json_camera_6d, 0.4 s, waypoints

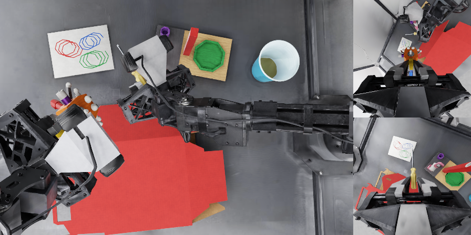R -73 -76 732, -42 -32 85, 83 -51 22, 17. L -170 14 530, 2 -42 91, 54 77 35, 12. Camera 867, 7 -6 -100
{"right": {"position": [-0.073, -0.076, 0.732], "rotation": [-0.359, -0.799, -0.481, 0.832, -0.508, 0.222], "gripper": 0.017}, "left": {"position": [-0.170, 0.014, 0.530], "rotation": [0.842, -0.480, -0.246, 0.539, 0.768, 0.346], "gripper": 0.012}}

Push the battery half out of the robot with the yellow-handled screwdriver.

{"right": {"position": [-0.091, -0.101, 0.784], "rotation": [-0.195, -0.825, -0.531, 0.946, -0.300, 0.119], "gripper": 0.000}, "left": {"position": [-0.171, 0.014, 0.529], "rotation": [0.955, -0.241, -0.170, 0.291, 0.864, 0.411], "gripper": 0.000}}
